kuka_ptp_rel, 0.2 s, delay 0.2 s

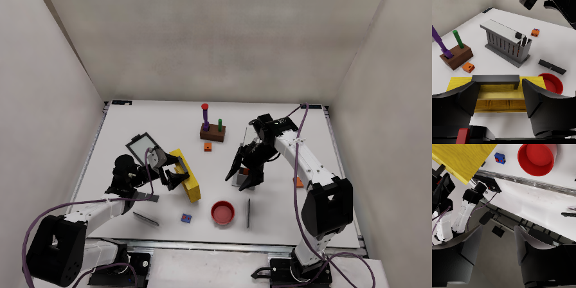R joints 21 102 92 -80 -41 39, 231 -78 220, -23 61 -76, -37 -78 -51, 51. L joints -13 73 25 41 47 4, 301 110 188, 50 -86 -8, -86 -50 0, 72. Camera -127 -36 968, 56 3 -83, 4 -100 -1

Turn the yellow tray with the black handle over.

R: GRIP(49.7)
L: PTP_REL {A1 -0.65, A2 1.02, A3 4.84, A4 -9.10, A5 -2.77, A6 -2.21}
L: GRIP(30.5)
